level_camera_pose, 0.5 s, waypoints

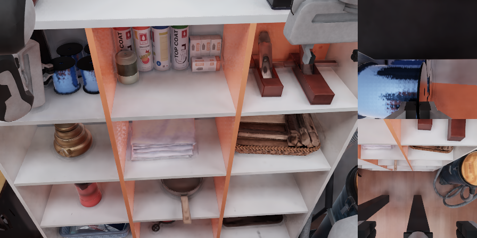R 282 287 485, 0 100 1, 100 -1 7, 78. L -400 509 786, 51 25 82, 13 -97 22, 3. Camera 907, 0 67 74, 100 1 0
R570572371500600501600499507078 L400627447551525582513403522003

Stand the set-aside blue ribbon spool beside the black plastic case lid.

R572585374502600504598497521071 L400627446551525583513403521033
